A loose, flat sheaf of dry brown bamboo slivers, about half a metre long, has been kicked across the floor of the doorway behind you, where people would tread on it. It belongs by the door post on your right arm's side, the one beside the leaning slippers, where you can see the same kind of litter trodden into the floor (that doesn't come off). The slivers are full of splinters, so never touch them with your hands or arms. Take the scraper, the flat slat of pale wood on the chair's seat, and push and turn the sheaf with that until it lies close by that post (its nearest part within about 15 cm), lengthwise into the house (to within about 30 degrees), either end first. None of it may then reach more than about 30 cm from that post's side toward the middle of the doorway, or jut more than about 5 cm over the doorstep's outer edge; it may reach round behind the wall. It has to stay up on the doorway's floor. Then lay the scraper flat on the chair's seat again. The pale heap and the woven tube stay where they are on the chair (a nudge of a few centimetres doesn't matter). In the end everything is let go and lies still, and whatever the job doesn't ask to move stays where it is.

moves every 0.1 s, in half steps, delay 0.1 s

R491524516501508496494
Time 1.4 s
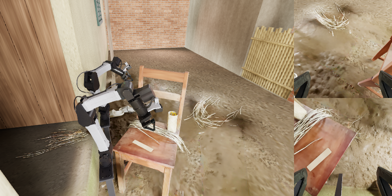C529 R505634417544589513525502403098 L465635581580556521526499403098

R482548531500516493494
R471564543503524490500
R484534528504524485500
R495528524503532480494
R500536527503534480494
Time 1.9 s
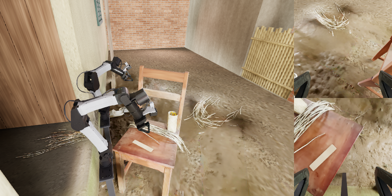C529 R499645424546588511520502402092 L465635581580556521526499403098

R489556539502536481500
R493536522502532484500
R498532519502536481494
R498534523503540480494
R486552532501540478500
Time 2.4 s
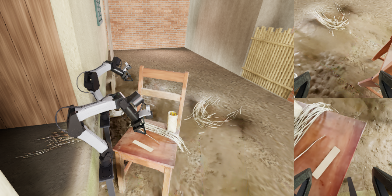C529 R495656432552585505508500400084 L465635581580556521526499403098

R491538518502536481500
R495534514503538480493
R497536518502540477493
R487554530501540478500
R491544518500534483500
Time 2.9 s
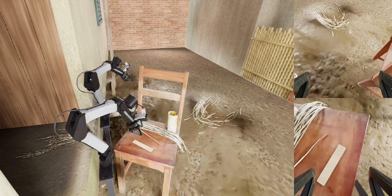C529 R490667440557582496494500400076 L465635581580556521526499403098

R494540515500538480494
R491540518500538477494
R484556528497538478500
R489544514498532483500
R490540513500534480493
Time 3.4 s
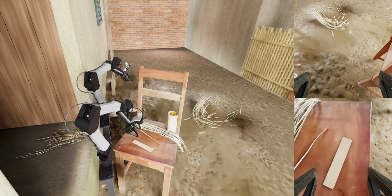C529 R486679448560579485479498402070 L465635581580556521526499403098

R488540516500536477493
R481552526494534478500
R487540518494528481500
R492522517500526480494
R496508515501524478494
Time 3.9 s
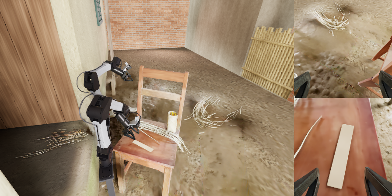C529 R481692454561575473463497407063 L465635581580556521526499403098

R495510514498520483500
R494510505494516485500
R495504496490514487500
R496500495488510489500
R498498493488508489500
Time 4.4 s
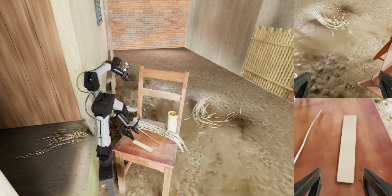C529 R479697459562572469453503412058 L465635581580556521526499403098

R499496492487506490500
R499496492487506490500
R499496492484506491500
R498494489484504491500
R499488484485500494500
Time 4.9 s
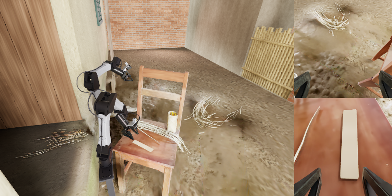C529 R478700461561571466448504415058 L465635581580556521526499403098

R502484481485498494500
R503482480485498494500
R503482480485498494500
R503482480485498494500
R503484482486498495500
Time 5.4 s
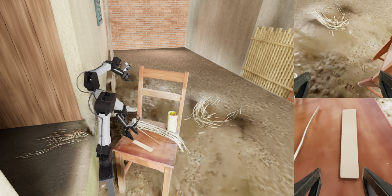C529 R478700461562570465448504415058 L465635581580556521526499403098

R502488487490498497500
R502492491491500498500
R501496496
hold
hold
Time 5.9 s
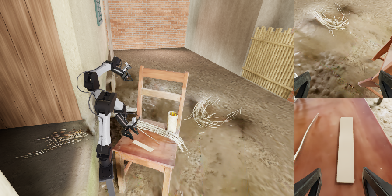C529 R479698459564567462448500414058 L465635581580556521526499403098

hold
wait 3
R502520494499502502500
R506538489495504504500
R509554484495506504500
R510560480494506505500
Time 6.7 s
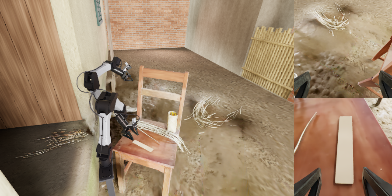C529 R479700459563566460448498415058 L465635581580556521526499403098

R509550484498506503500
R506540492
R501530498
R502526497
R501524496
